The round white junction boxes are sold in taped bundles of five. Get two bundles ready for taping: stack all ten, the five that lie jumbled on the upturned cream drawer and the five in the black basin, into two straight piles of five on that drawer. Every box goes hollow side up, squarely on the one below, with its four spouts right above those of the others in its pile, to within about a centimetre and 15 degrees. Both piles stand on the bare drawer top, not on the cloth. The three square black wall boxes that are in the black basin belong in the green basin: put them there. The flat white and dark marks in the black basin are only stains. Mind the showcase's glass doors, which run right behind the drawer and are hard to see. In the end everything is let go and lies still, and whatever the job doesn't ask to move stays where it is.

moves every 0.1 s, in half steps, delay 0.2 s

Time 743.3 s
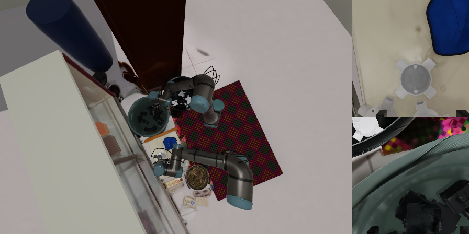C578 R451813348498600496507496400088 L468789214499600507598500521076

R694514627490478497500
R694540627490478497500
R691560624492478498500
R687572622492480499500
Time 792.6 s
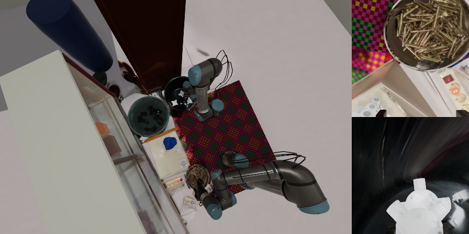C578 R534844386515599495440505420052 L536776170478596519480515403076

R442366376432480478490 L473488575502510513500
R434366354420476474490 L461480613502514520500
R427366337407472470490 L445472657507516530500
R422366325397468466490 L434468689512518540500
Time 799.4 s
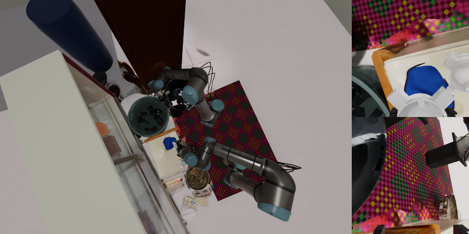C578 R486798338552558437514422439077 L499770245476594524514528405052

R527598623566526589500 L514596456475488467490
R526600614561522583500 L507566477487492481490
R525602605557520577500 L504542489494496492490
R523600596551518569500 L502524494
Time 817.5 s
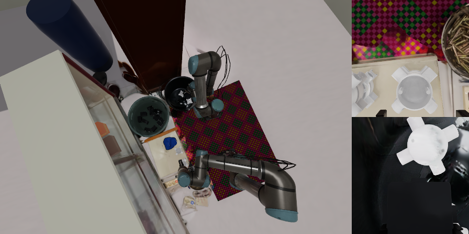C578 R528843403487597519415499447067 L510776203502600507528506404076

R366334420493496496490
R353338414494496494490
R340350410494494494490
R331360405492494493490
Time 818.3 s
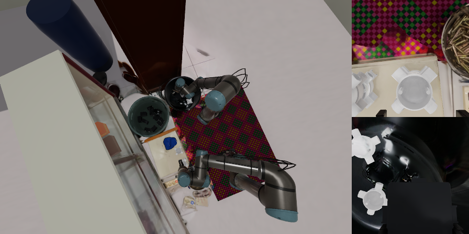C578 R496808384491599513417499444067 L510776203502600507528506404076

R295470387490494492490
R293486386490494492490
R291494385490494492490
R291500385492494493490
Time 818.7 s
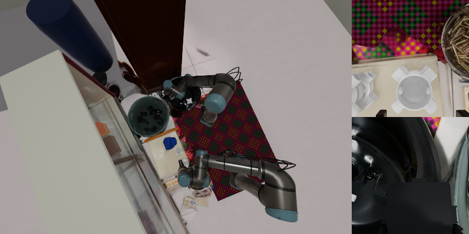C578 R472800371493599508418499442067 L510776203502600507528506404076

R291498385492494493490
R291494385492494493490
R295486387492496493490
R297482387494496494490
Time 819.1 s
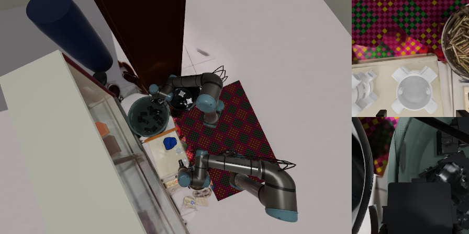C578 R447800358496600504420500440067 L510776203502600507528506404076

R319478399493496496490
R336478409495496496490
R374480427
R403484443
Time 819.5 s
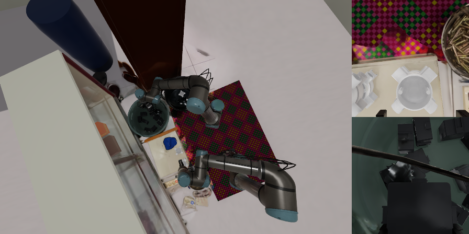C578 R423798346499600501421500439067 L510776203502600507528506404076

R437488462
R461492477
R479496487
R490496492
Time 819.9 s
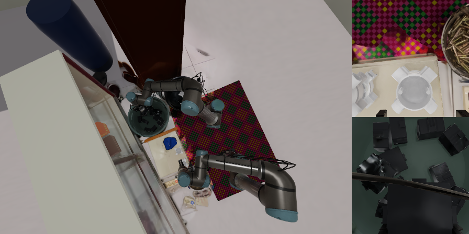C578 R410797339500600500422500438067 L510776203502600507528506404076

R496498494
R497498497
hold
hold
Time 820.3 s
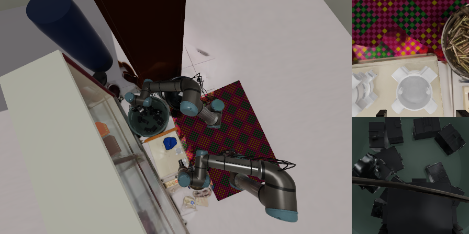C578 R409796337500600500422500438067 L510776203502600507528506404076

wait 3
R514504490
R526508477499500497490
R556522445496500494490
R582532417492500493490
R607558392487500487490
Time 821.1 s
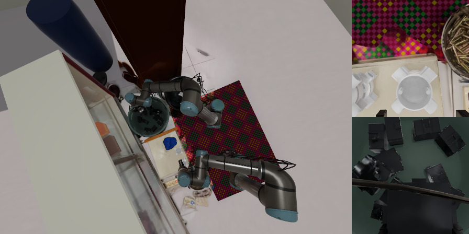C578 R410797336500600500422500438067 L510776203502600507528506404076

R625582375484500484490
R628614372481500481490
R625638375479500481490
R604654395481500481490
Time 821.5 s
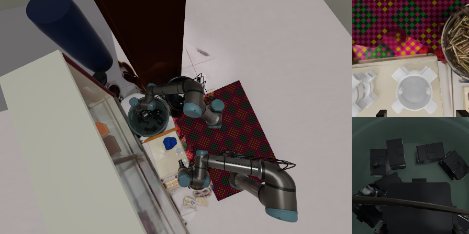C578 R421803324505600495422501438067 L510776203502600507528506404076

R584664416484500484490
R558650445489500488490
R536632466494500494490
R521602482
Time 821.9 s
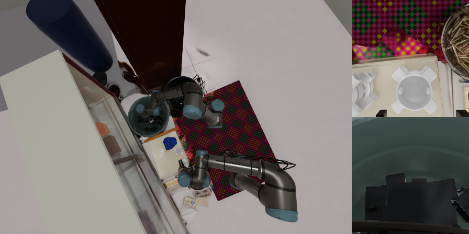C578 R434821311513598487422502438067 L510776203502600507528506404076

R511578491
R506554496
R503538497
R503526499498500499514
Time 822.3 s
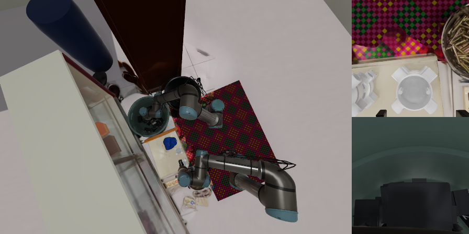C578 R437834308514598485422502438067 L510776203502600507528506404076

R503518499499500497514
R501512498501500498514
R500506500500500500514
R497486503500500500514
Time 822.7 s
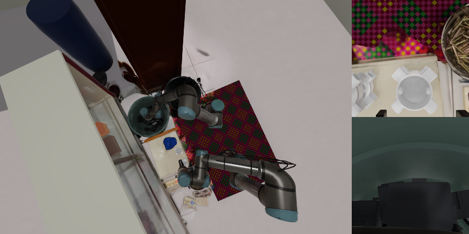C578 R437838308515598485422502438067 L510776203502600507528506404076

R494468506
R491436514
R487404521
R509388549501496503500
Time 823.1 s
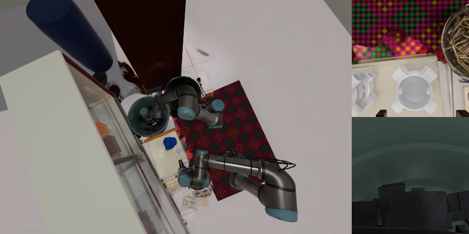C578 R438837308515598485422503438081 L510776203502600507528506404076

R530380575503494503500
R565386612503490505500
R593394640504488506500
R612406659504486508500
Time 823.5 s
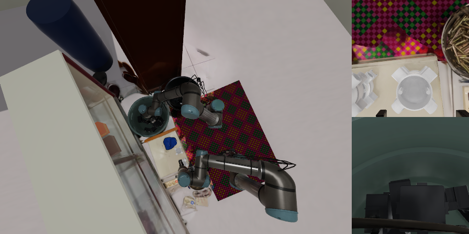C578 R438825313515598485423502437081 L510776203502600507528506404076

R625416671506484508500
R633428678506482508500
R638436682508480509500
R641448685507478511500
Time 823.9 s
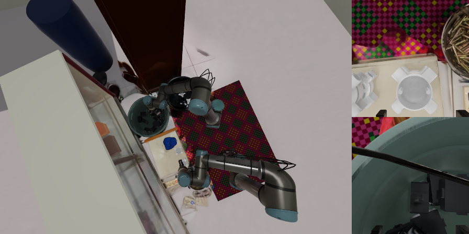C578 R450813331513598488426501433081 L510776203502600507528506404076

R643460686507478511500
R643480686507478511500
R643500686507478511500
R642530683507478511500
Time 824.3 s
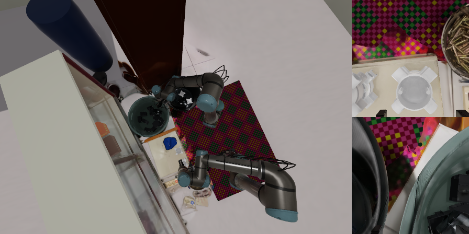C578 R467807354509599491432500426081 L510776203502600507528506404076

R639554680507478511500
R635582673508478509500
R629602666508480509500
R624618656506480508500
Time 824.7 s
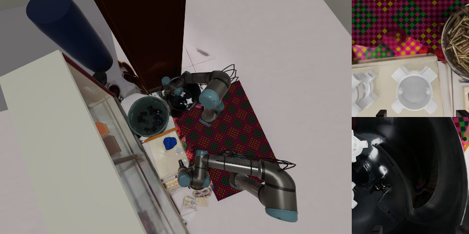C578 R483809376505600495439499421081 L510776203502600507528506404076

R618630648506482508500
R604624631504486506500
R591616614504488506500
R573594587503492503500
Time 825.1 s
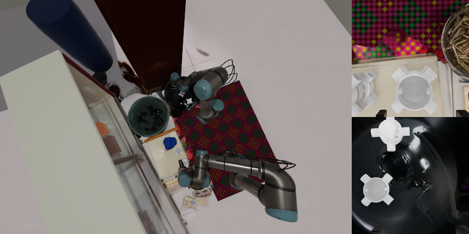C578 R498822396502600498446499416081 L510776203502600507528506404076

R554574566501494503500
R537548542
R522528524
R513516513
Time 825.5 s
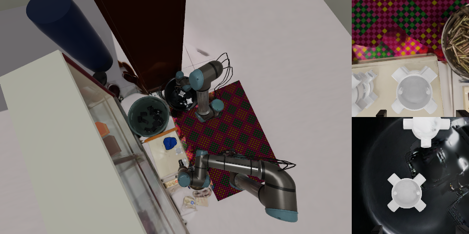C578 R507834407500600499449499414081 L510776203502600507528506404076

R506508506
R503504503
hold
hold
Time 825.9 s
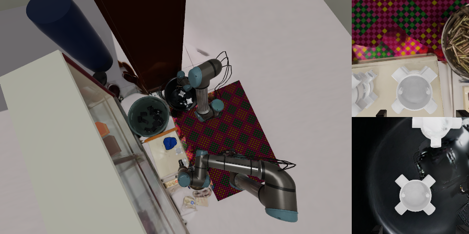C578 R509837410500600499450499413081 L510776203502600507528506404076

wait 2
R506512496 L508498488
R513524492 L516494476
R529548482 L536486442
R542566476499502502500 L556480413
R540584475 L576472378
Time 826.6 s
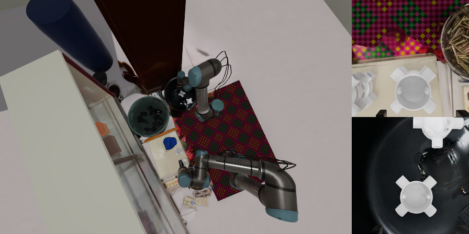C578 R510839410500600499450499413081 L511776202502600507528506404076

R532596479 L593466351
R521590486 L603460334
R511582491 L610458324
R506564494 L613458322
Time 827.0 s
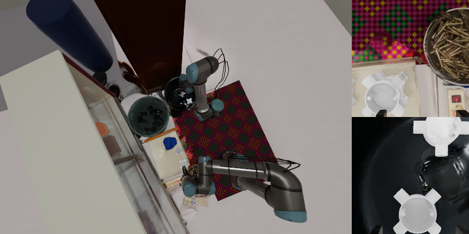C578 R514848407499600499450499414081 L518773189502600507528507404076

R503550497 L612458324
R501540498 L600462343
R500534500 L588466360
R497528501 L570472390
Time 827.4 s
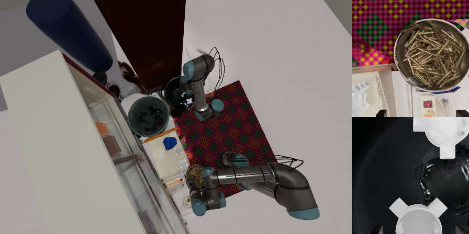C578 R515856406499600499449498414081 L531768167502600507528506404076

R497522501 L555478417
R497516501 L536486447
R497510501 L521490467
R497506501502500501460 L512494483
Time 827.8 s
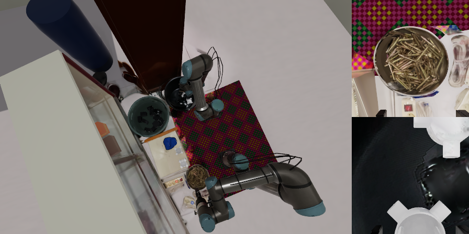C578 R516860406499600499449498414081 L540764153502600507528507404076

R497504501502500501460 L507496492
R497502501502500501460 L504498495
hold
R500500500500500500460
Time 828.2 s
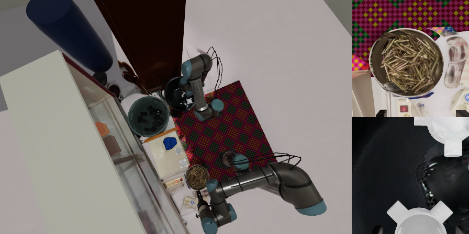C578 R515861406499600499449499414075 L542764150502600507528507404076

R500500500500500500460
R502500501500500500460
R502500501500500500460
R502500501500500500460
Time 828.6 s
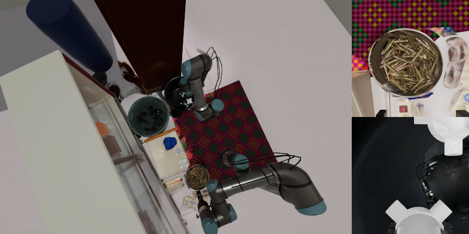C578 R515861406499600499449499414052 L542764150502600507528506404076

R502482501
R502466501
R501428492
R501398484498498499490
R497370444500494500490
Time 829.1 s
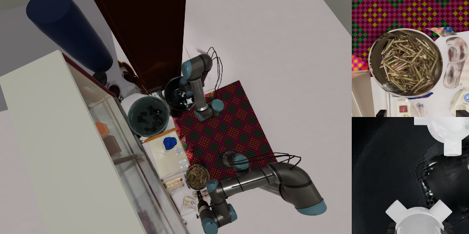C578 R515860406499600500449499414052 L542763150502600507528506404076

R494352408500488500490
R492344371500484500490
R490344343501480498490
R490348324501476498490
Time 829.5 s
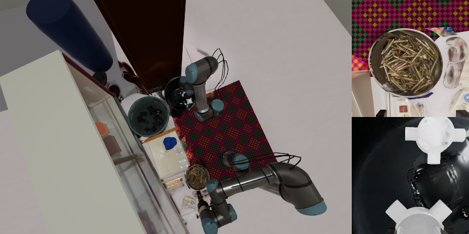C578 R515845401499600499451499413052 L542763150502600507528506404076

R489352313501474498490
R490356305501472498490
R491360301501470498490
R491366297501468498490
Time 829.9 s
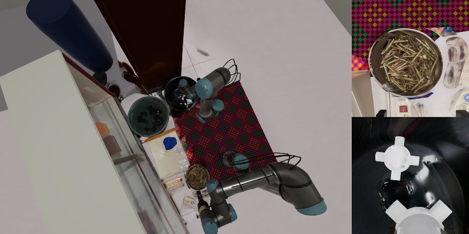C578 R513827381500600500460499408052 L542763150502600507528506404076

R492370293501468498490
R491374291501466498490
R489376290501464498490
R490380286501464498490
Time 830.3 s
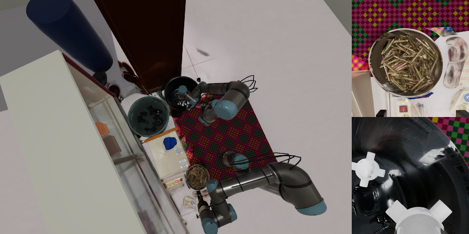C578 R511810357500600500472500404052 L542763150502600507528506404076

R489386284501464496490
R489392282501464496490
R488396279501464496490
R489404276501464498490
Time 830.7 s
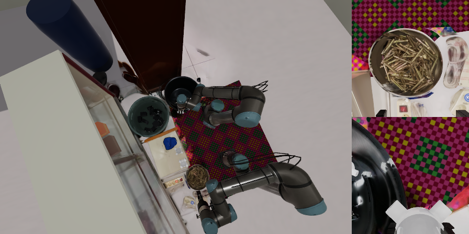C578 R509796331501600500487500401052 L542763150502600507528506404076

R488408273501464498490
R489418269501466498490
R488424267501466498490
R487432264501468498490
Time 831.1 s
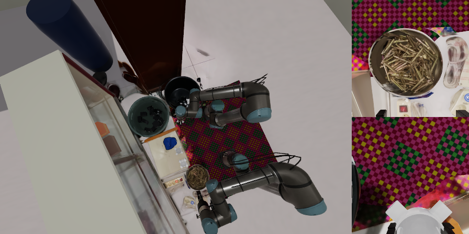C578 R507785304502600501502501400052 L542763150502600507528506404076

R487440262501468498490
R488450260501470498490
R489458258501472498490
R489474271501476498490
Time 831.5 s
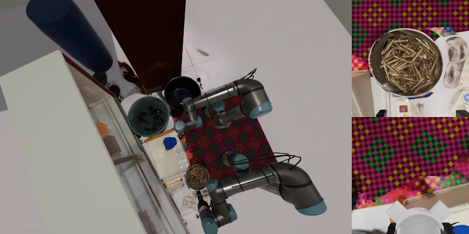C578 R505776276503600502516501401052 L542763150502600507528506404076

R489486282501480498490
R493512323501484498490
R494534359501488498490
R498546409501492498490
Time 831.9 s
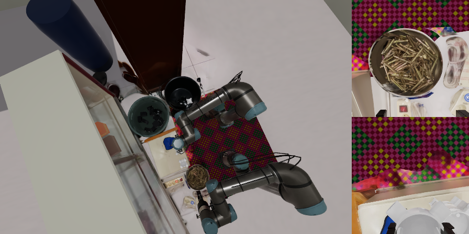C578 R503773249503600502526501403052 L542763150502600507528506404076

R499554445
R500540473
R500528487
R501516496
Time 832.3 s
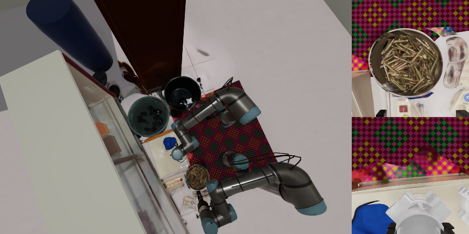C578 R502777236504600503530502405052 L542763150502600507528506404076

R503508499
R502504501
hold
hold
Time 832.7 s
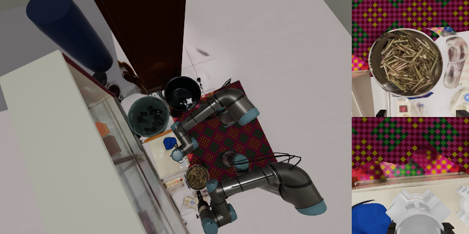C578 R502780234504600503530501405052 L542763150502600507528506404076

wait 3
R502506501504502501490
R503514503506504502490
R503522503507504504490
R503530503505504504490
R502528501
R502524501
